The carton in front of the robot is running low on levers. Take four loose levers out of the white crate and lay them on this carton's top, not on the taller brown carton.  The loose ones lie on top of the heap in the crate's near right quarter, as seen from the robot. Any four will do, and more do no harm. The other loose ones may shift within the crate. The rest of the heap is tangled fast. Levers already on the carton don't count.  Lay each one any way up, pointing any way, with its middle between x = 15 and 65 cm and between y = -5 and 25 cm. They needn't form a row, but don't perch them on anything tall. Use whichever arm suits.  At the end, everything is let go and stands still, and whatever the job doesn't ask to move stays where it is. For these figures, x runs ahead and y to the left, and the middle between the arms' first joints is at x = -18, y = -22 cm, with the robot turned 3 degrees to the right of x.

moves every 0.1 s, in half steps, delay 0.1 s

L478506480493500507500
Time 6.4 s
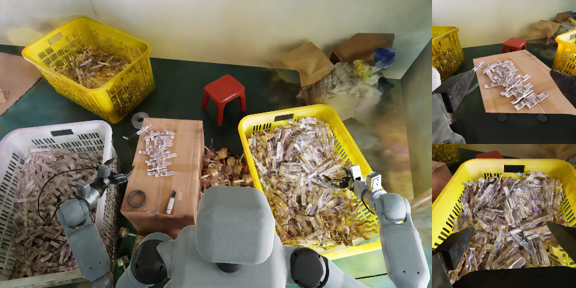C555 R629752392473558577594499534102e640712244 L402748402539526588591500460101e411767263

L457512460484500517500
L457510466487498515500
L459510464484498517500e462444456
L452516455480498522500e452428450
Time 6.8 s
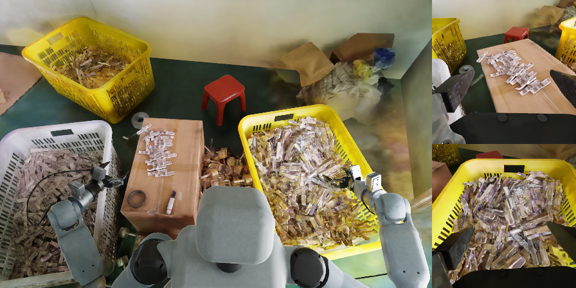C555 R629752392473558577594499534102e640712244 L396750396536537586591505459101e406762259

L461510464484498519500
L465510465482498518500
L458512458478498524500
L450508453475500530500e459414462
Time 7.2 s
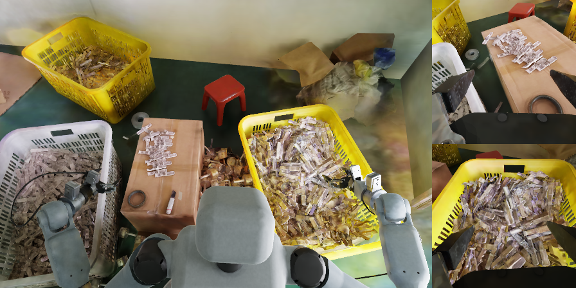C555 R629752392473558577594499534102e640712244 L387753388529553580591512460101e399750252

L452510453475500530500e461408462
L452514453473498530500
L454514454473498528500
L456510456475500528500
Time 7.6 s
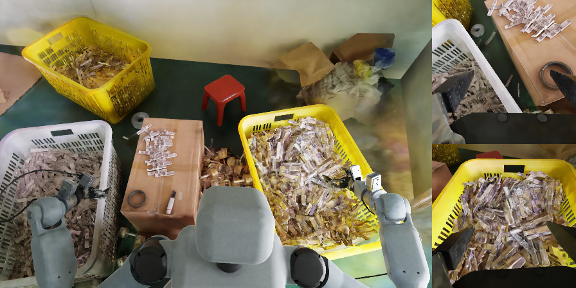C555 R629752392473558577594499534102e640712244 L377756378515571569587523457101e392734246

L456510456475500528500e478414480
L454510454473500528500e482408480
L450512449471500530500
L452512451476498526500
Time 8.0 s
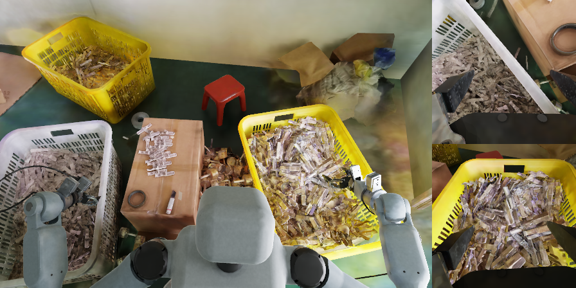C555 R629752392473558577594499534102e640712244 L367758369499584554582532453101e388719243

L462510458480500522500
L469508467484500517500e499442490
L486502483491500509500e499450492
L484504482493500507500
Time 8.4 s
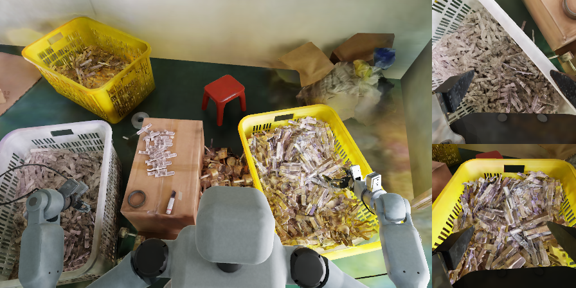C555 R629752392473558577594499534102e640712244 L359760361486589543578537449101e387709242

L484504482493500507500
L482504482493500507500
L487502487495500506500e503470494
L489502489496500504500e503470494
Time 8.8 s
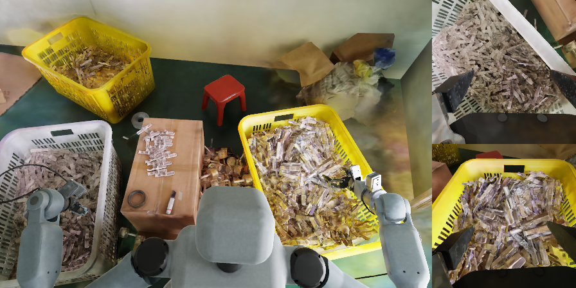C555 R629752392473558577594499534102e640712244 L356761358482590539576538447101e387705241

L487502487495500506500
L487502489
L489502489498500504500
L491502491496500504500
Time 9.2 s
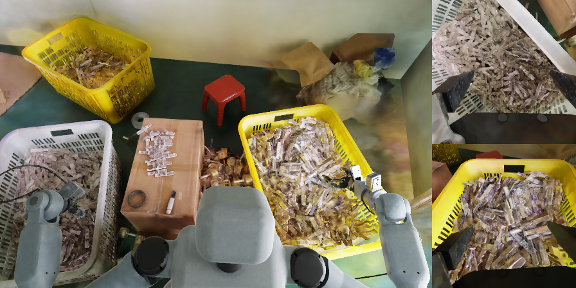C555 R629752392473558577594499534102e640712244 L353761356479591537575539446101e388701240

L496500496
hold
hold
hold
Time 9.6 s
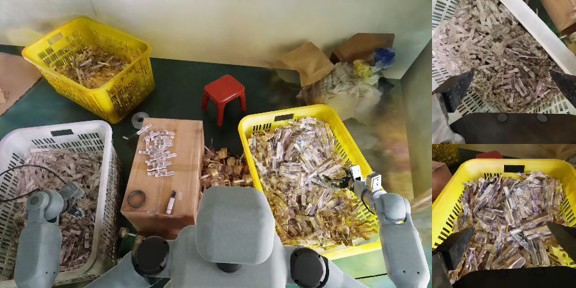C555 R629752392473558577594499534102e640712244 L353762355478591536574539446101e388700240

L478522498498496498500
L460544494498490496500
L465542491498490496500
L467544491497490494500
L460550494497486492500
